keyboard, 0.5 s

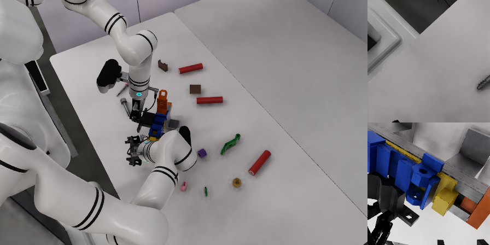R -174 870 504, -50 74 45, 8 55 -83, 46. L -155 847 614, -15 99 6, 25 -2 97, 14. Camera 935, 0 82 57, 100 0 0

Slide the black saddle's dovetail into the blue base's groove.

R> x1 L> a8 w2 x13
